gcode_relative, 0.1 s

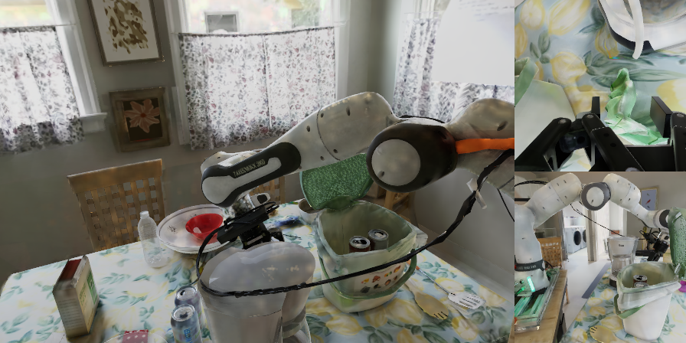R 624 8 141, -53 -5 -84, 63 64 -44, 52. Camera 169 551 710, 62 -69 -37, -76 -65 -7

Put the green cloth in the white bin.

G91 G1 X-8.7 Y-1.0 Z-0.1 A-0.9 B1.8 C-0.4 S52.3
